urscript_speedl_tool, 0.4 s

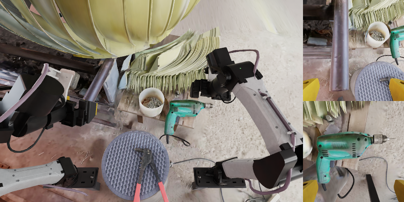R 233 616 384, -3 95 32, 100 5 -6, 87. L -200 460 256, 26 72 65, 95 -8 -30, 79. Camera 835, 2 87 50, 100 -2 0

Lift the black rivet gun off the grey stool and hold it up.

speedl(in_tool([-0.044, -0.056, 0.044, -0.04, -0.03, 0.03]), a=5) # right
rq_move(25) # right
speedl(in_tool([-0.037, 0.107, 0.039, -0.09, -0.29, 0.14]), a=5) # left
rq_move(49) # left
